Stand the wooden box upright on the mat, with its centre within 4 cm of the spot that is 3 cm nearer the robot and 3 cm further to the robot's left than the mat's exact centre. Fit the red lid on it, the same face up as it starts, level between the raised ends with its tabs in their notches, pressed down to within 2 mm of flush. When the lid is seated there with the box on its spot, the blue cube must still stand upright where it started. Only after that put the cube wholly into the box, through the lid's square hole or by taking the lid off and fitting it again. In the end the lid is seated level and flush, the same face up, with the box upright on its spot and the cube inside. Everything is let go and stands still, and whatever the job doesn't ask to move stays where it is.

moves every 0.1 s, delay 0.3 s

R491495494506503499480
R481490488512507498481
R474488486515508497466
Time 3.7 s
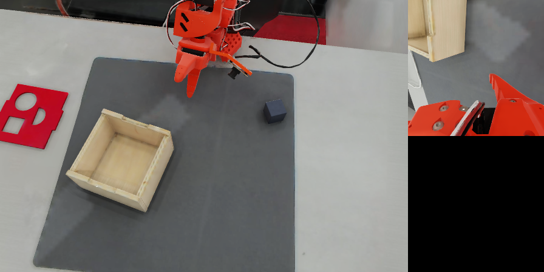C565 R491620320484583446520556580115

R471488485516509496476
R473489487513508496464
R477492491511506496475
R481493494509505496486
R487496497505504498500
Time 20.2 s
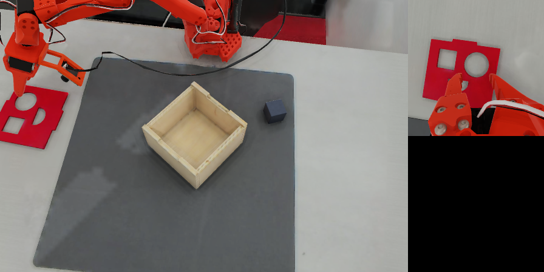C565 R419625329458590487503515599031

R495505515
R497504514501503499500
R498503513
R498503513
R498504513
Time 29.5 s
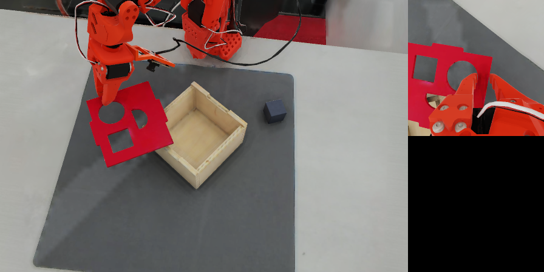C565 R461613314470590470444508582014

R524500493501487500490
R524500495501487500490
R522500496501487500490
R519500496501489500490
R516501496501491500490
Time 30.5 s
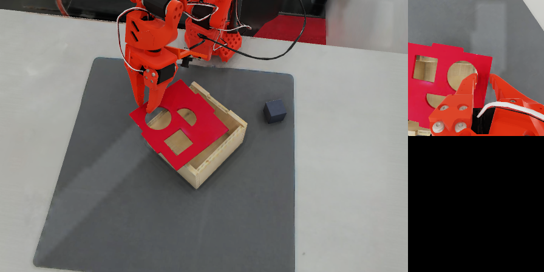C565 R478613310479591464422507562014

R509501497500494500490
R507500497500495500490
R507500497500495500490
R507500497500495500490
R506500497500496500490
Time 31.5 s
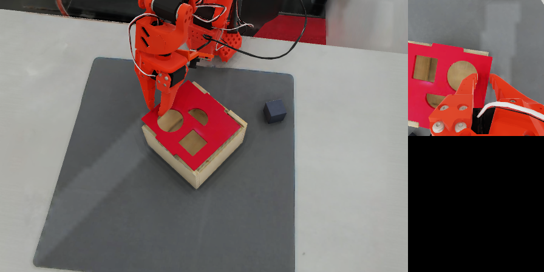C565 R482614310483591464418507556014

hold
R502501500499498501490
R503503499498497501490
R502504499
R501504500
R501503500
R500502500
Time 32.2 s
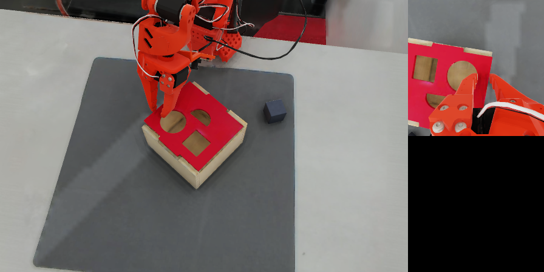C565 R483615310483591462416507554014

R500501500500500500514
hold
hold
R500501500500500500494
R500501500500500500491
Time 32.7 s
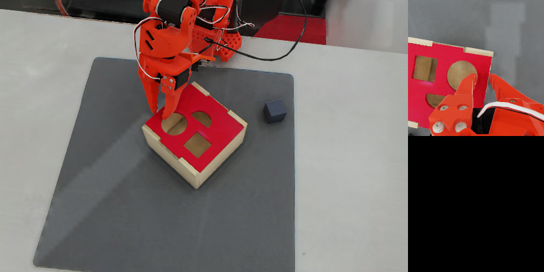C565 R483615309482591461416507554019

R500501501500500500493
hold
hold
hold
hold
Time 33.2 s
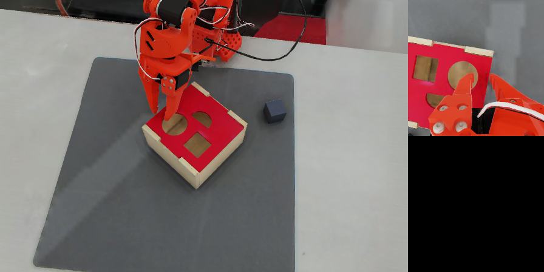C565 R483616310483591461416507554018

R497500501500502500517
R494500502500504500517
R494500503500504500512
R495503502500503500500
R496506502
R496508503501503499500
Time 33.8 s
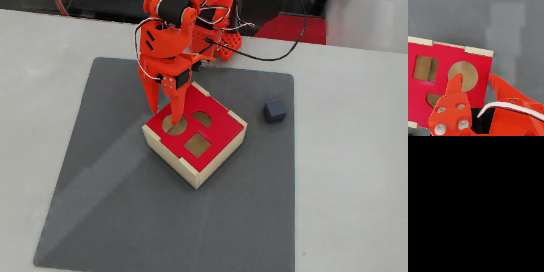C565 R483616310482591461416507554032

R496506503501503499500
R497505504502503499500
R497505504502503499500
R497504504502503499500
R497505505503503498500
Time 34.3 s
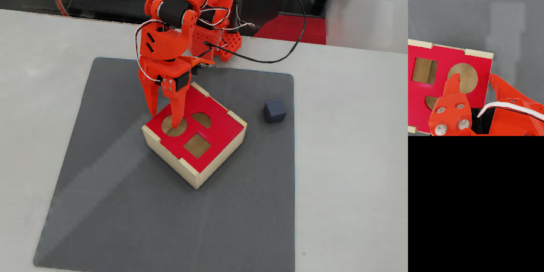C565 R482616309481589458416507553034

R497505505503503498500
R498504504502502499500
R498503504502502499500
R498503503502502499500
R499503503
R499502502
R499502502
R500502502
R500493495497499502500
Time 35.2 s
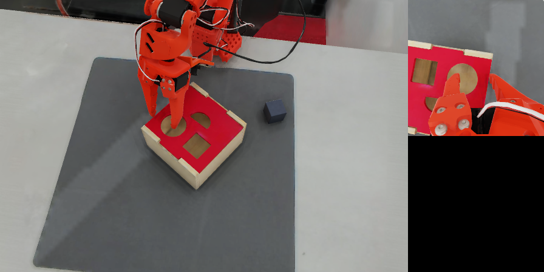C565 R482616309481589458416507554034

R499494495497499502500
R500496497
R500497497
R500497498
R500498498
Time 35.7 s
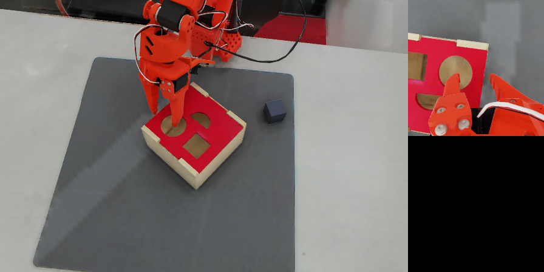C565 R482620311483592464418506556034

hold
hold
hold
hold
R506492503500500499500
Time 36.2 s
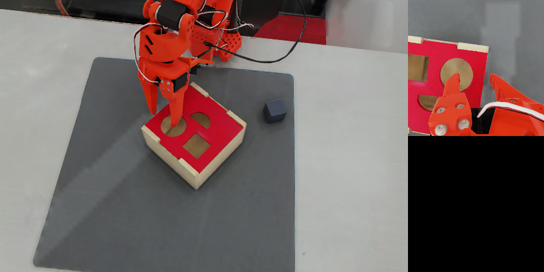C565 R482619311482591463417507556034

R512484505500500497500
R519485502499504493500
R527491499500506489500
R531495499503507488500
R534497499504508487500
R536499501505508488505
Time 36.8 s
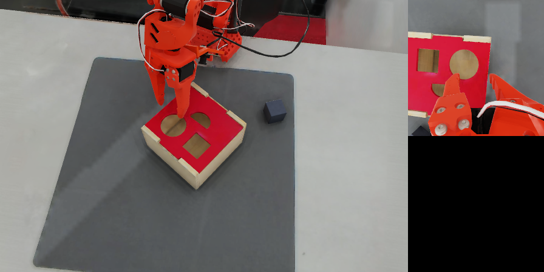C565 R486614312486593465422512562034

R536499503507508489505
R537500506509508490506
R538502508511508491500
R537507511512509494500
R536511512512510496500
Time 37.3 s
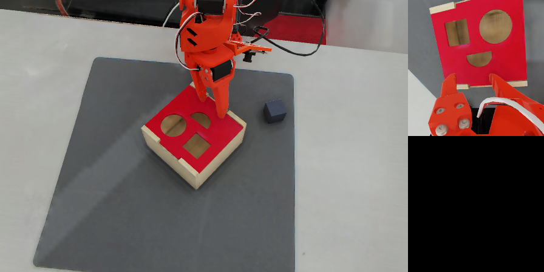C565 R502612313501596473441522578039

R532514513511509498505
R526514512509507500505
R521512511507506501500
R513508507504502501500
R510507507504501501500
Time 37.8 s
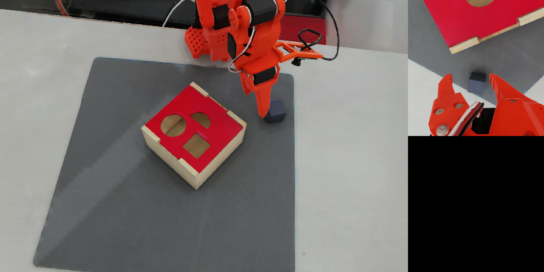C565 R519616317506599490462511592044

R511507508504503501500
R511507508503502501500
R509505506503502501500
R508505506503502502500
R509505506502501502500
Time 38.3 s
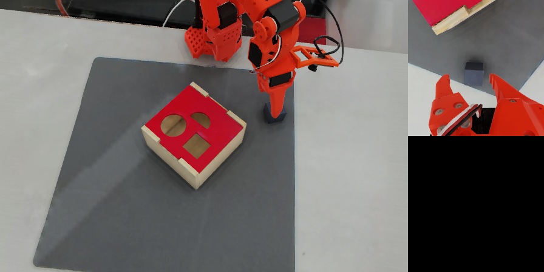C565 R524620321504600497470504595045

R509505506502501501500
R508504505502501501500
R506503504
R504502503
R503502503
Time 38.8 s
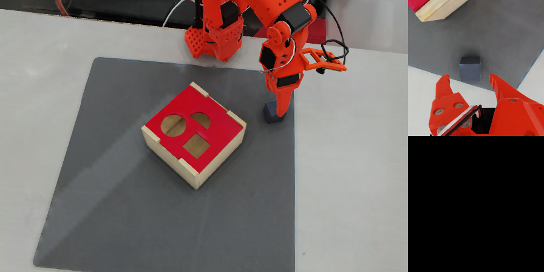C565 R527622323502600500476500597045

R502502503
R502501503
R502501503
R502502503
R501501502
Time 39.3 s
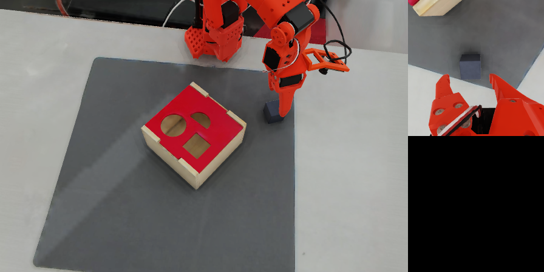C565 R528622323502600500476500597045

hold
hold
hold
R499509499501501501500
R497518497500502500500
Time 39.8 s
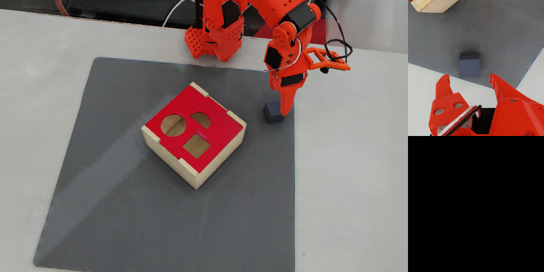C565 R529622323502600500475500597045

R497520499
R496518500
R498510496501502501484
R498503493501504501484
R498501493500503500460
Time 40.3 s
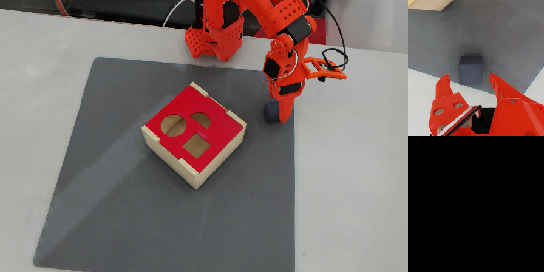C565 R530628322503600499475502597045

R498499495500502500467
R497500497500503500473
R498500496500503500473
R497500497500502500473
R497491497
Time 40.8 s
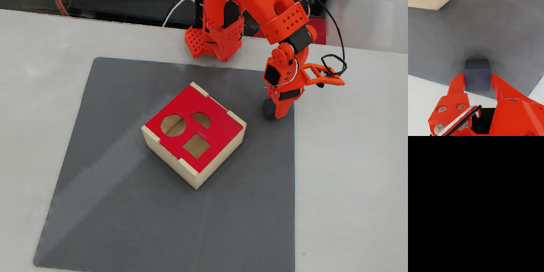C565 R530631322501600501475499597028

R497483497
R499479496498502498490
R499479496498502498490
R499487496
R500494496
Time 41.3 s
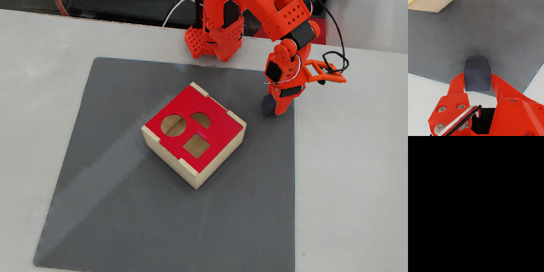C565 R529627323499600503476497597028

R499497497
R499498497
R499498497
R499498497
R499498498
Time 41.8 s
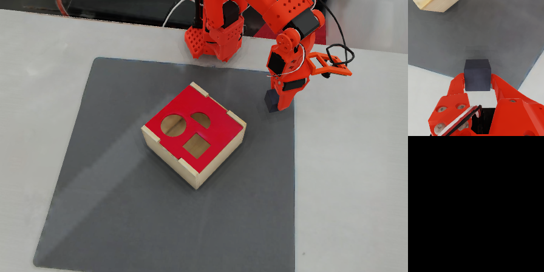C565 R529623322500600502476498597028

hold
hold
hold
hold
R491488490499493499490
